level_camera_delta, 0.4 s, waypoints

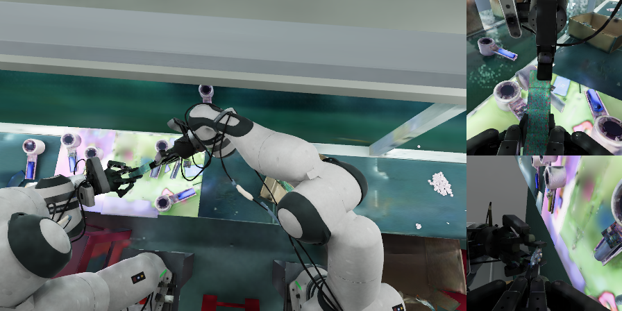R -283 1034 229, -86 33 -40, 30 94 14, 4. L -347 1059 205, 74 57 36, 43 0 -90, 28. Camera 1181, 0 97 25, 100 0 0

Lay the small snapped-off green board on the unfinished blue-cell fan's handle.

R502501502514500468496 L502500498500500499472
